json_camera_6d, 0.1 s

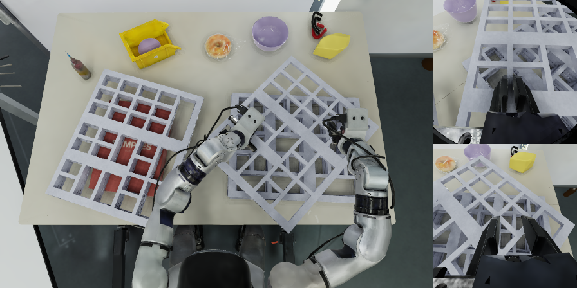R 336 -59 752, -1 -59 81, 100 -2 0, 35. L 109 -54 798, 53 -37 77, 72 68 -17, 8. Camera 880, -1 -26 -97
{"right": {"position": [0.336, -0.059, 0.752], "rotation": [-0.018, -0.811, -0.585, 1.000, -0.021, -0.003], "gripper": 0.035}, "left": {"position": [0.109, -0.054, 0.798], "rotation": [0.453, -0.641, -0.620, 0.717, 0.675, -0.174], "gripper": 0.008}}

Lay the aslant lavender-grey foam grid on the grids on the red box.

{"right": {"position": [0.336, -0.059, 0.752], "rotation": [-0.019, -0.810, -0.585, 1.000, -0.021, -0.003], "gripper": 0.035}, "left": {"position": [0.081, -0.067, 0.792], "rotation": [0.422, -0.649, -0.634, 0.727, 0.659, -0.191], "gripper": 0.000}}
